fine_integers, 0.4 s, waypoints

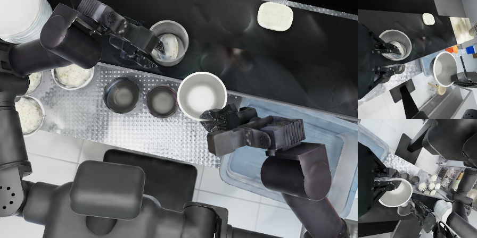R 291 -193 588, 8 56 -82, 89 33 31, 8. L 441 -22 513, -8 -50 -86, -94 32 -10, 35. Camera 198 -137 1509, 9 1 -100, 21 -98 0
29140,-19316,58765,-15010,-23499,-7883,784,44085,-2176,51287,15516,-22357,5296,3546

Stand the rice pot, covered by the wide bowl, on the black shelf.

35045,-14339,58881,-14870,-23535,-7899,0,40477,2584,55405,15537,-22357,5367,3580
